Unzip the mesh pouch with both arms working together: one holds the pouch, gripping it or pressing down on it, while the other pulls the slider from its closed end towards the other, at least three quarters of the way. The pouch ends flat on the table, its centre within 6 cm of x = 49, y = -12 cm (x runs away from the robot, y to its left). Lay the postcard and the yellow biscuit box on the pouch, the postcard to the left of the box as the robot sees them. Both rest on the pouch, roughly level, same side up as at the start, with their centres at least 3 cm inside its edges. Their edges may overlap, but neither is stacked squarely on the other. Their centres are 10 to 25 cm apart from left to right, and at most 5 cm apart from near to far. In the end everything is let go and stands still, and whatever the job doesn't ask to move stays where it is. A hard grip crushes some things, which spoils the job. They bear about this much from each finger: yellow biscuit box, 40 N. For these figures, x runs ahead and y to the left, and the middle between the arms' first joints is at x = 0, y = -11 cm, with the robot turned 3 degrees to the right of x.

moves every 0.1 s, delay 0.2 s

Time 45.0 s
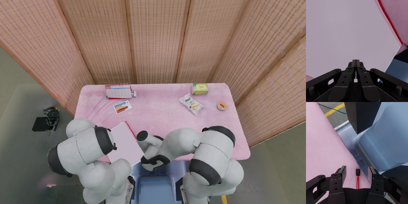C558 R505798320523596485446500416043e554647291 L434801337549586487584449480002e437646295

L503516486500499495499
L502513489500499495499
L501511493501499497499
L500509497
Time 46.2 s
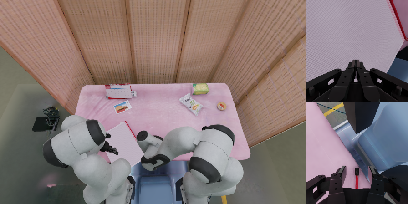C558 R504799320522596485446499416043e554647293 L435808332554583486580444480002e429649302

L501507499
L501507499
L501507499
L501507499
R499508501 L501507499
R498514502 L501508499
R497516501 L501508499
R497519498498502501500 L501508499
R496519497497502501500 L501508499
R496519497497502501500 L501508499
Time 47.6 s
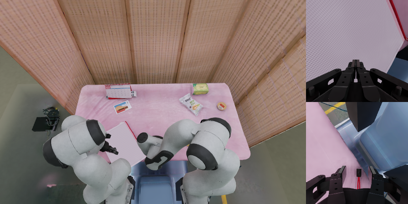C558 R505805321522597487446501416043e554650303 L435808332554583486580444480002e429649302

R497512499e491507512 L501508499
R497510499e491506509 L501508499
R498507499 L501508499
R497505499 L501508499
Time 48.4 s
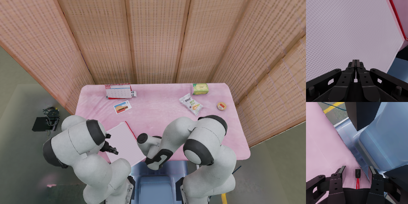C558 R504809321522597486446500416039e552652306 L435808332554583486580444480002e429649302

R499501498499501500469 L501508499
R501498499499500500479e499501501 L501508499
R500500500500500500500 L500500500500500500499
R500500500500500500504
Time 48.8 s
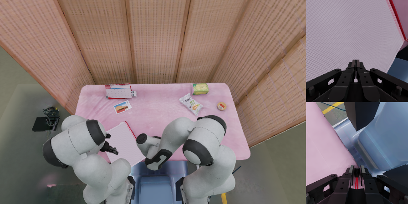C558 R503809320522597486446500416010e551652306 L435808332554583486580444480002e429649302

L500499500
L500498499
L500497499
L500496499
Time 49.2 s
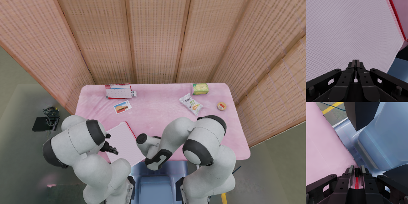C558 R503809320522597486446500416014e551652306 L435808332554583486580444480002e429649302

L500495498
L500494498
L500494498
R500500500500500500486 L500496498
R500499500500500500486 L500498498
R500498500500500500489 L500501498
R501498500500500500490 L500503498
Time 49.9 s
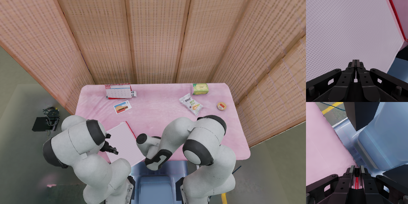C558 R503809320522597486446500416010e551652306 L435808332554583486580444480002e429649302

R501498499500499500490 L500503497
R501498499 L500503497
R501498499 L500503497
R501498499 L500502497
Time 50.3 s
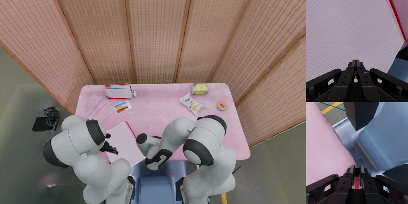C558 R503808320522597486446500416010e552652306 L435808332554583486580444480002e429649302

R501498499 L500502497
R501498499 L500502497
R501499499 L500502497
R501499499 L500502497
R501499499 L500502497
R501499499 L500502497
R501499499 L500502497
R501499499 L500502497
R501499499 L500502497
L500502497
L500502497
L500502497
L500502497
L500502497
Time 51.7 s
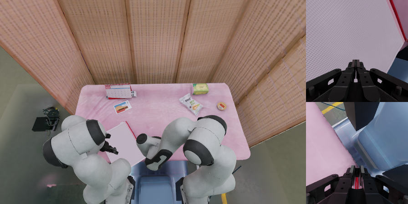C558 R503808320522597486446500416010e552652306 L435808332554583486580444480002e429649302

R497493506 L500504497
R493488512 L500505497
R486488525 L500506497
R478490537 L500507497
R478494537 L500507497
R475499541 L500507497
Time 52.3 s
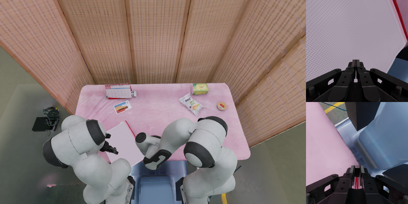C558 R501805323523596487447501415010e552651305 L435808332554583486580444480002e429649302

R473504545 L501507497
R474507543e490520534 L501507497
R473509547e488523536 L501507497
R471510549 L501507497
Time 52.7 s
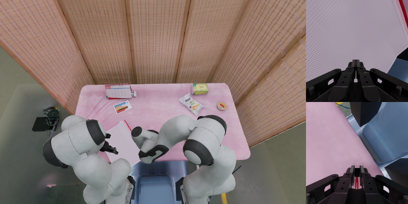C558 R495802332522597487448501415010e551653308 L435808333554583486580444480002e429649302

R473510545 L501507497
R473511547 L501507497
R472512549 L501507497
R475513546 L501507497
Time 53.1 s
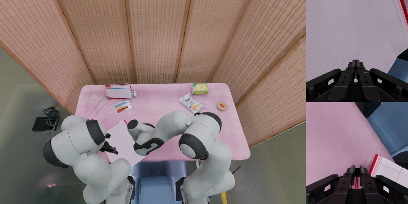C558 R488802342522597487447500415010e548657314 L435808333554583486580444480002e429649302

R474514549 L501507497
R473515551 L501507497
R475515548 L501507497
R474515550e480534530 L501507497
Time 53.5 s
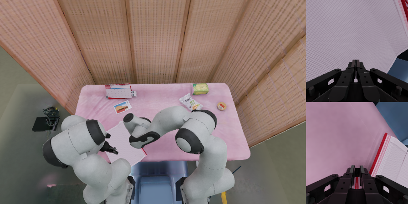C558 R480801352521597486447499415010e546662320 L435808333554583486580444480002e429649302

R474516552e479536529 L501507497
R476516548 L501507497
R475515550 L501507497
R476515549500503499490 L501507497
